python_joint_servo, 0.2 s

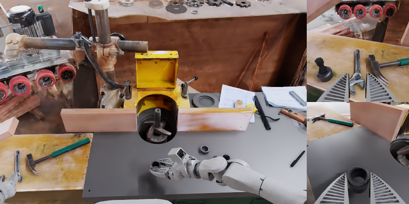R joints -23 -69 -58 -116 53 -21 9, 514 -71 68, 47 63 -62, 81 -59 1, 47. L joints 93 43 -30 -118 -62 30 20, 475 547 95, 78 24 -57, 30 -95 1, 36. Camera -116 -17 1030, 74 -4 -67, -5 -100 1
right.servo_j([-0.406, -1.209, -1.006, -2.024, 0.925, -0.374, 0.156])
right.gripper.move(0.047)
left.servo_j([1.616, 0.742, -0.521, -2.062, -1.089, 0.531, 0.357])
left.gripper.move(0.036)

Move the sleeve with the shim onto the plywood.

right.servo_j([-0.394, -1.014, -0.989, -2.042, 0.914, -0.542, 0.033])
right.gripper.move(0.023)
left.gripper.move(0.038)
